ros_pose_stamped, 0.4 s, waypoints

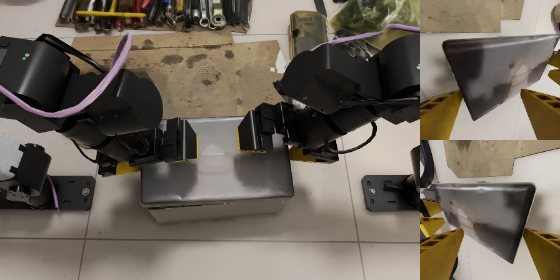R 17 -71 161, 3 57 -82, 12 -82 -57, 94. L -4 100 170, 9 -43 -90, 0 -90 43, 94. Camera -258 -6 707, 47 5 -88, 2 -100 -5
right_pose: {position: {x: 0.0171, y: -0.0712, z: 0.1606}, orientation: {x: -0.952, y: -0.051, z: -0.034, w: 0.300}}
right_gripper: {position: 0.0944}
left_pose: {position: {x: -0.0036, y: 0.0995, z: 0.1697}, orientation: {x: 0.974, y: 0.008, z: 0.044, w: 0.221}}
left_gripper: {position: 0.0936}

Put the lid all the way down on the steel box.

right_pose: {position: {x: 0.0081, y: -0.0548, z: 0.1873}, orientation: {x: -0.929, y: -0.052, z: -0.042, w: 0.365}}
left_pose: {position: {x: -0.0082, y: 0.0745, z: 0.1919}, orientation: {x: 0.958, y: 0.031, z: 0.058, w: 0.278}}
left_gripper: {position: 0.0944}
